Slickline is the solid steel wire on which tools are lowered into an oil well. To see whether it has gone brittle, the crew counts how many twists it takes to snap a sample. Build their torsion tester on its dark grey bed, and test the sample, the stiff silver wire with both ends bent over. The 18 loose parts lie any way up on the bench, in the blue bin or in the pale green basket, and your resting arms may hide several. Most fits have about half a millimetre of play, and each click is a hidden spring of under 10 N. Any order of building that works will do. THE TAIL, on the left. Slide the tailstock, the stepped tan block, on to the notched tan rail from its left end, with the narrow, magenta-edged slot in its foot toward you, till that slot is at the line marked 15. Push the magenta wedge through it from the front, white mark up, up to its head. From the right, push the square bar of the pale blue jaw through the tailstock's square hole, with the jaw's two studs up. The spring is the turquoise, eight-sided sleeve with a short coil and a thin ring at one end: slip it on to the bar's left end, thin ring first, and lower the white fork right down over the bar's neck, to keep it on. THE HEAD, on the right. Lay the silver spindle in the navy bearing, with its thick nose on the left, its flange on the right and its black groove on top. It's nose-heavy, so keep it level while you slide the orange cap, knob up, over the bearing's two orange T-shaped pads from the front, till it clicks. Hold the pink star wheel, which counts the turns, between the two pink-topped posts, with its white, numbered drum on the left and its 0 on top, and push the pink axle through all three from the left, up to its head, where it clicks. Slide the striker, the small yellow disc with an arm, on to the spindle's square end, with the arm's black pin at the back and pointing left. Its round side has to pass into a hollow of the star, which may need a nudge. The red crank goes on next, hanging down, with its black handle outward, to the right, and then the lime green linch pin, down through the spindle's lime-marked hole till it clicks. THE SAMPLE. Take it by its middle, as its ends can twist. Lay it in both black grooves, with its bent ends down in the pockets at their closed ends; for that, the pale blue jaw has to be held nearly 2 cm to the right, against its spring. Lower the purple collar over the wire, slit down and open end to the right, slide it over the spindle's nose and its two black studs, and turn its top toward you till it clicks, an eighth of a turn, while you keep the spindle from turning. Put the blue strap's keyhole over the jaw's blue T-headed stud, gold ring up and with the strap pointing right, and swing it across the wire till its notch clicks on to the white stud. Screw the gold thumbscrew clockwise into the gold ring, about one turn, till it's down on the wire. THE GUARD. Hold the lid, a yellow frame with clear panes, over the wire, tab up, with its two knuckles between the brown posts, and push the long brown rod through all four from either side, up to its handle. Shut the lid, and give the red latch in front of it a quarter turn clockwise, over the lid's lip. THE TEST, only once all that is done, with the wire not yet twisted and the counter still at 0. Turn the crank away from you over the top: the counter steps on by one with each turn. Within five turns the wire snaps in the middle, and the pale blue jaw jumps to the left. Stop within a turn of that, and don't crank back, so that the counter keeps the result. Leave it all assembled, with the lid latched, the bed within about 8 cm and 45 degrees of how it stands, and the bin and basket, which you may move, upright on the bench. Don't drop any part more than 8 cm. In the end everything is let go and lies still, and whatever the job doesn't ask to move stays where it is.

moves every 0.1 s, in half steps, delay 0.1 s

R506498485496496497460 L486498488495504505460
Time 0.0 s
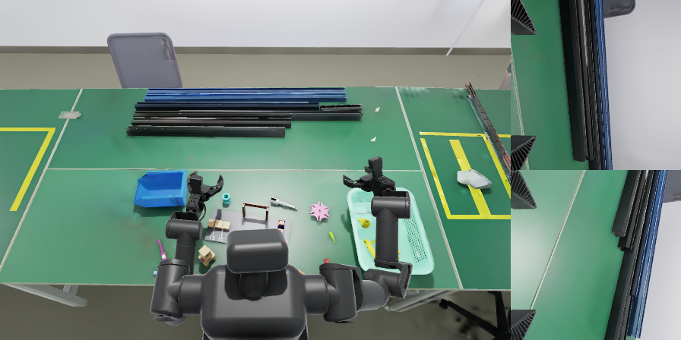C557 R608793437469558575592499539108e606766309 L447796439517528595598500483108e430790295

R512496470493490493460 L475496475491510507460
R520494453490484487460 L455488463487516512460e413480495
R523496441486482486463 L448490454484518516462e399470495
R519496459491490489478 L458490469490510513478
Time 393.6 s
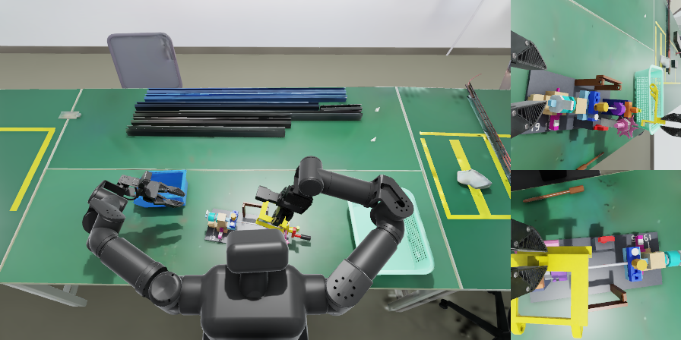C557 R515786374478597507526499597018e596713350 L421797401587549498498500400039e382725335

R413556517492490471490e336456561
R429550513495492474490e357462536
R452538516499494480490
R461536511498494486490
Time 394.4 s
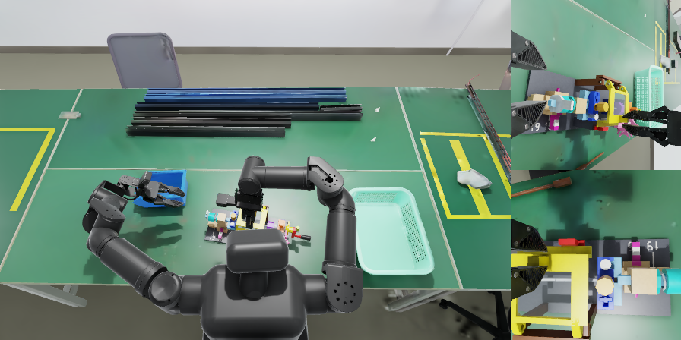C557 R494803377500600498517502599018e556707364 L421797401587549498498500400039e382725335

R501496506
R498496502
R498496502
R500496502
hold
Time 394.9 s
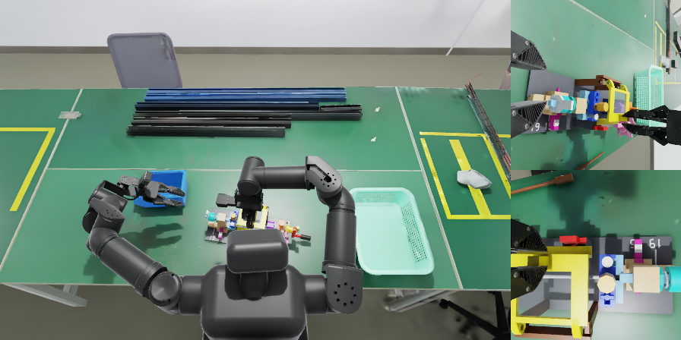C557 R494804377501600499517501599018e556705364 L421797401587549498498500400039e382725335

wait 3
R502502502
R502506502496500502490
R502508502
R502508498e496480497
R501508496e492474497
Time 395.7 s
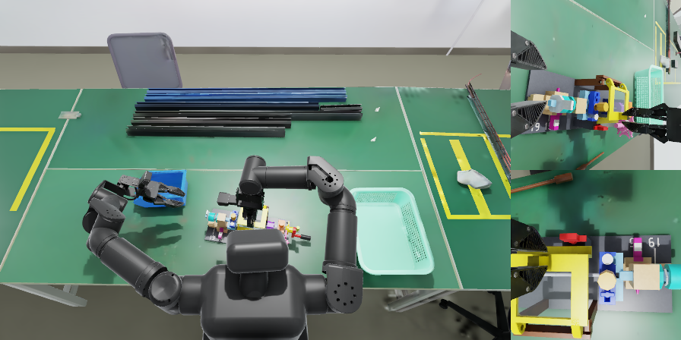C557 R494804378500600497517503599018e557705364 L421797401587549498498500400039e382725335

R504508503
R504510499
R502510498
R502510498
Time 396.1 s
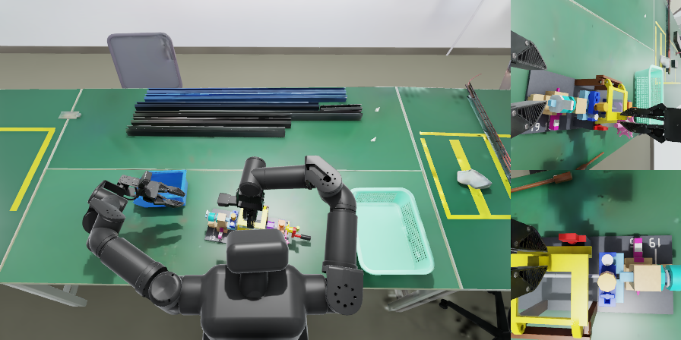C557 R494805378500600498517502599018e556703364 L421797401587549498498500400039e382725335

R502512498e494496499
R500512498e492496499
R502510500
R502508500
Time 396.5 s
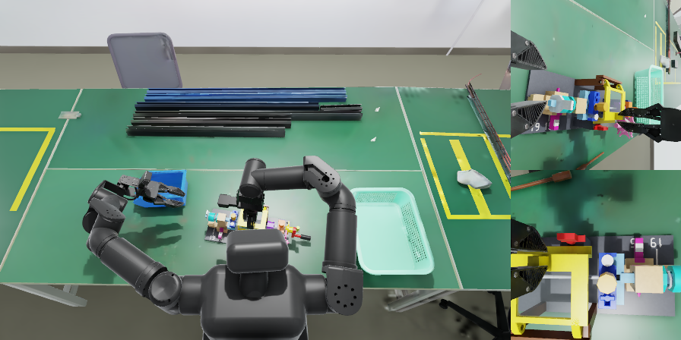C557 R494807378500600497517503599018e555703364 L421797401587549498498500400039e382725335

R502508500
R500510498
R500510498
R500506498
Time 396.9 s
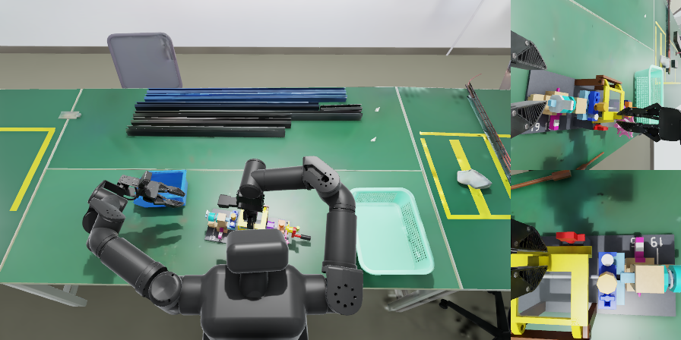C557 R494808378500600498517502599018e555703364 L421797401587549498498500400039e382725335

R502504498
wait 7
R500502502
hold
hold
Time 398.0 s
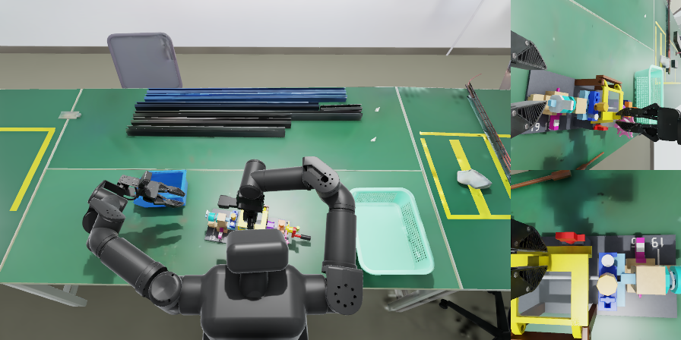C557 R495809378500600497517503599018e555703364 L421797401587549498498500400039e382725335

hold
hold
hold
hold
R500498500
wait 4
L512506486500500502494
L524512471501500504494
L538518449499500504500
L550522437499500506500
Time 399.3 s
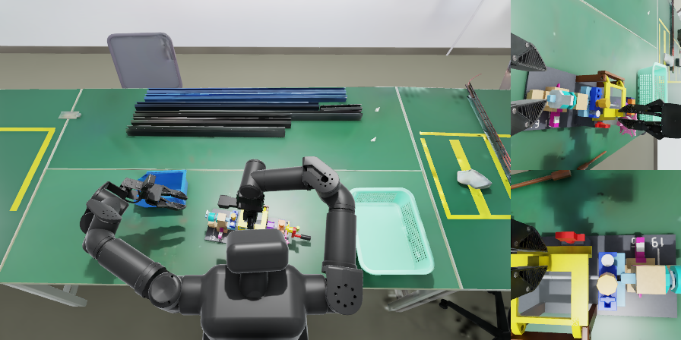C557 R495809378500600497517503599018e555704364 L424800397586552498498500400035e380722332

L568530417501500508500
L579532405501500510500
L584534399499500508500
L585530404501500508500
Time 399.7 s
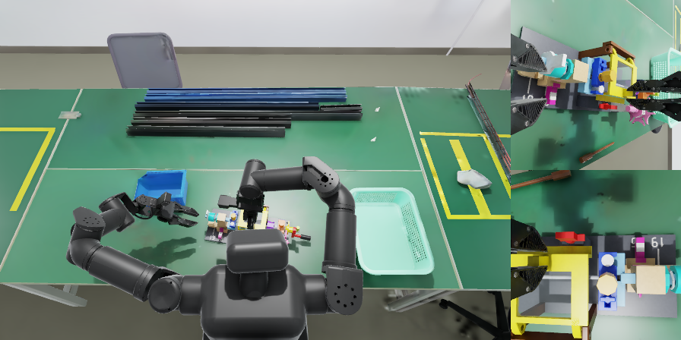C557 R495809378500600497517503599018e555703364 L438809380581558499499499400034e374715323

L584534402499500510500
L588536400499500510500
L589536394499500510500e490510471
L591540390499500510500e497512490
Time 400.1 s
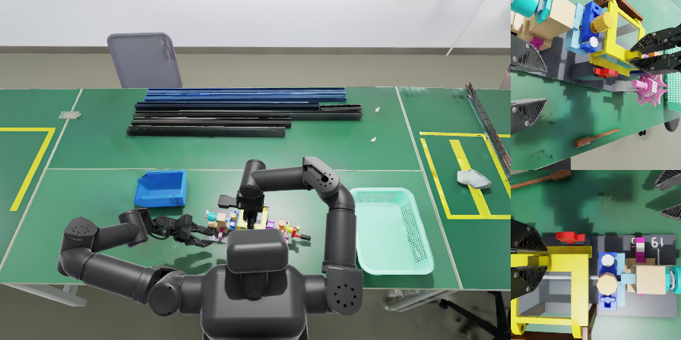C557 R495809378500600497517503599018e555703364 L454817361576566500500500400034e371714316

L589538396499500508500
L587540392497502508500
L574536404497502508500
L564532415497502506500
